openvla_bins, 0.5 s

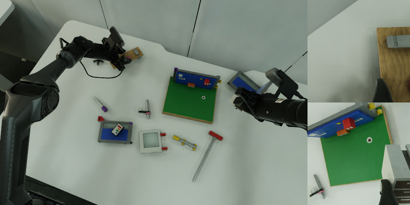R 267 5 590, -24 -10 97, 81 53 26, 34. L -121 -199 846, 59 -6 80, 50 81 -31, 49. Camera 733, 0 -40 -92

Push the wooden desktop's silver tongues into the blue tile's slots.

128 128 128 128 128 128 0 141 72 83 191 107 132 16
